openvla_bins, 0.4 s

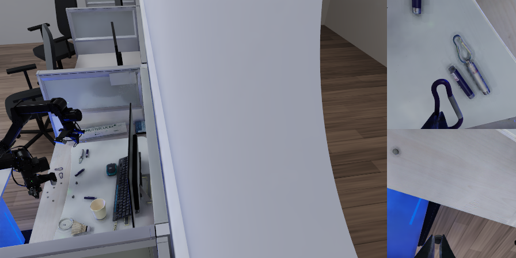R -747 322 1511, -3 81 59, 51 52 -69, 7. L -646 71 1764, 20 80 57, -90 -7 42, 3. Camera 1305, 0 -80 -60

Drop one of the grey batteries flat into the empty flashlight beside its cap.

128 128 128 128 128 128 0 141 163 151 123 90 118 0
